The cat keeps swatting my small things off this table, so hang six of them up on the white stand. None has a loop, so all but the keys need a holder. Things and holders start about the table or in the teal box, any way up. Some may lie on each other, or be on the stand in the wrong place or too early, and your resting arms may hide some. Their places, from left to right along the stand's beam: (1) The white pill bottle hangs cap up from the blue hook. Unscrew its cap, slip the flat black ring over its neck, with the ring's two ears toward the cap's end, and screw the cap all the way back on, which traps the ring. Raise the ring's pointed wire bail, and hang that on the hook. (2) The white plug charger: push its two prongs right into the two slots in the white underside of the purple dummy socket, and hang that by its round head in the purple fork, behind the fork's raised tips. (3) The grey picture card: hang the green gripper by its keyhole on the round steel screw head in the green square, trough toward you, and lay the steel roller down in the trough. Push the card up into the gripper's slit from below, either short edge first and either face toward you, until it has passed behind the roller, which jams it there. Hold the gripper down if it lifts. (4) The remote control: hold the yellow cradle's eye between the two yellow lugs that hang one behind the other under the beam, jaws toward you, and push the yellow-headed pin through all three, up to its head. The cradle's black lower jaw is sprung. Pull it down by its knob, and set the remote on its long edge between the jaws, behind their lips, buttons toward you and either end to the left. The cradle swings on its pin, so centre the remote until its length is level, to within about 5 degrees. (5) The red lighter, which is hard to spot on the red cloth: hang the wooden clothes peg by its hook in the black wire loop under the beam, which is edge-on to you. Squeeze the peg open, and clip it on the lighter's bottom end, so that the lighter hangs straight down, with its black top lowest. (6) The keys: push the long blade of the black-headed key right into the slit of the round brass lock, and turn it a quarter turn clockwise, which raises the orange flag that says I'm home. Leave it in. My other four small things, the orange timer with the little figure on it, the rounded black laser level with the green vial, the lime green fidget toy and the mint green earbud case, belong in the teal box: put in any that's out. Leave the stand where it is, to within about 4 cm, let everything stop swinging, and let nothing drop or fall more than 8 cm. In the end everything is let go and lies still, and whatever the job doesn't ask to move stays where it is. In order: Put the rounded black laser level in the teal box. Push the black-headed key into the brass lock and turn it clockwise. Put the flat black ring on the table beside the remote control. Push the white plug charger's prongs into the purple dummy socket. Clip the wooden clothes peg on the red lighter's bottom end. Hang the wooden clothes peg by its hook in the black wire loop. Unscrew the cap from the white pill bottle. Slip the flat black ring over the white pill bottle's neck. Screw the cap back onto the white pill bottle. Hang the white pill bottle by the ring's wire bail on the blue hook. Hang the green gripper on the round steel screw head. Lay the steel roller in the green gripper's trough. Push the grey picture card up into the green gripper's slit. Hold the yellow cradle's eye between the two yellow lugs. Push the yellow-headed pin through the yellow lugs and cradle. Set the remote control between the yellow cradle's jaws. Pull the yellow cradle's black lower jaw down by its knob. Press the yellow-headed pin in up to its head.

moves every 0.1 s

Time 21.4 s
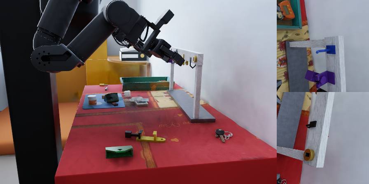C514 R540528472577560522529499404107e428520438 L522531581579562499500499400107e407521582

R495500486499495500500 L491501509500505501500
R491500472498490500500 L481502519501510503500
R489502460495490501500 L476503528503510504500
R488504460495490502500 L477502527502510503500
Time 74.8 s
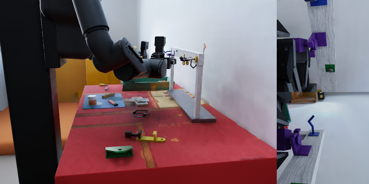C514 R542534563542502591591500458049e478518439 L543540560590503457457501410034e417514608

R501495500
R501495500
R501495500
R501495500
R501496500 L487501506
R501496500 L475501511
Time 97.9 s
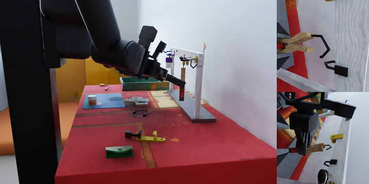C514 R521537471553537577580510440037e465454384 L548551491589540478482487403026e450525573

L502503494502500500490
L502503494
L502502494e512497500
L500502496e510497502
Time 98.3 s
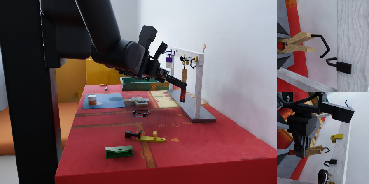C514 R521537471553537577580510440037e465454384 L549552489589541479482488402026e452524572

hold
hold
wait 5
L508500500501500500490
L516499500502499500490
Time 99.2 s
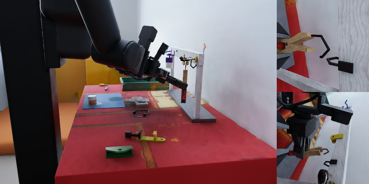C514 R521537471553537577580510440037e465454384 L551553489589541480482490402026e454524572

L520497499
L520498499502499500490
L513499496e518494497
L506498492e516494498
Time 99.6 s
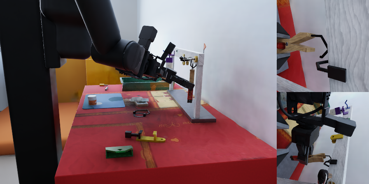C514 R521537471553537577580510440037e465454384 L557553488589542482484492402026e460522569

L501498489
L499499489
L498500490
L499500491
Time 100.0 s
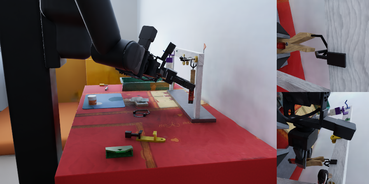C514 R521537471553537577580510440037e465454384 L557553484589542482484492402026e462521567

L499500494e509496501
L499502497e510496504
L501504499
L500505500
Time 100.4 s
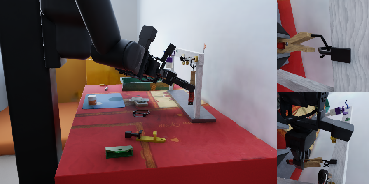C514 R521537471553537577580510440037e465454384 L556554483589542482484492402026e464520567

L500504499
L499505498
L499505498e506497502
L499502498e506497503
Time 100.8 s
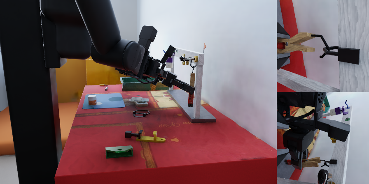C514 R521537471553537577580510440037e465454384 L556556483589542482484491402026e465520567

hold
hold
hold
L499501499500501500514
L499501499500501500509
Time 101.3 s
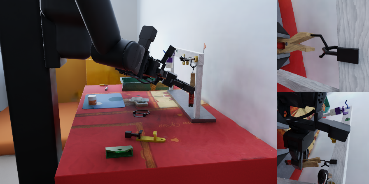C514 R521537471553537577580510440037e465454384 L556556483589541481483492402030e466519567

L499500500500500500515
L500500500500500500508
L500500500500500500505
Le505498502
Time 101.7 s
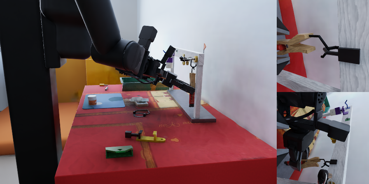C514 R521537471553537577580510440037e465454384 L556556483589542481483492402041e466519568

Le505498502
hold
hold
hold
R496501507498492499500 L488494502
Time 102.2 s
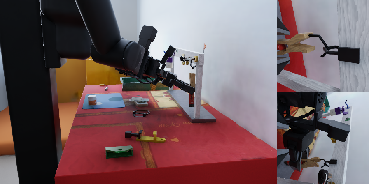C514 R520538472551537578581510442037e465455384 L556555484589541482483492402041e466519569

R493503514497484497500 L476489505
R497501514497484496505 L472489512501504502500
R498501513498486496505 L475491521503506505500
R499500510498489497500 L483491522503505504500
